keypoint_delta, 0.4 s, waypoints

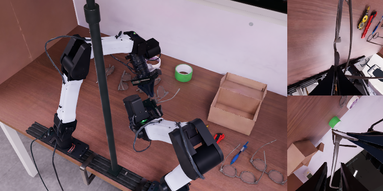R 51 837 765, 40 34 85, -52 -69 51, 24. L 29 853 832, 35 85 -41, 82 -48 -31, 4. Camera 1021, 0 72 70, 100 0 0

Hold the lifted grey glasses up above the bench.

R521505495468517506483516500 L485479525525488504536488501
